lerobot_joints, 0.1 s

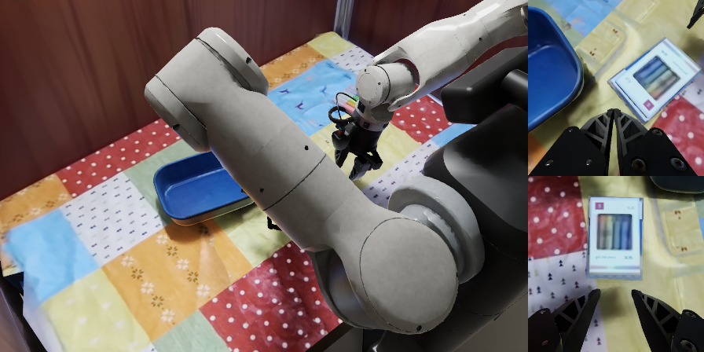R joints 14 -41 -44 -113 60 38 20, 336 -130 59, 3 24 -97, 99 -15 0, 44. L joints 149 77 -112 -118 -128 -1 13, 359 56 60, 26 -31 -92, -75 -66 1, 0. Camera -119 460 933, 50 -38 -78, -60 -80 0
{"right_j1.pos": 14.5, "right_j2.pos": -41.0, "right_j3.pos": -43.7, "right_j4.pos": -113.4, "right_j5.pos": 60.3, "right_j6.pos": 38.3, "right_j7.pos": 19.7, "right_grip.pos": 53, "left_j1.pos": 148.8, "left_j2.pos": 77.2, "left_j3.pos": -111.5, "left_j4.pos": -117.5, "left_j5.pos": -127.8, "left_j6.pos": -0.9, "left_j7.pos": 12.9, "left_grip.pos": 0}

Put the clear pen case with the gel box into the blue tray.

{"right_j1.pos": 14.3, "right_j2.pos": -41.3, "right_j3.pos": -43.8, "right_j4.pos": -113.1, "right_j5.pos": 60.3, "right_j6.pos": 38.2, "right_j7.pos": 19.6, "right_grip.pos": 53, "left_j1.pos": 148.8, "left_j2.pos": 77.2, "left_j3.pos": -111.5, "left_j4.pos": -117.5, "left_j5.pos": -127.8, "left_j6.pos": -0.9, "left_j7.pos": 12.9, "left_grip.pos": 0}
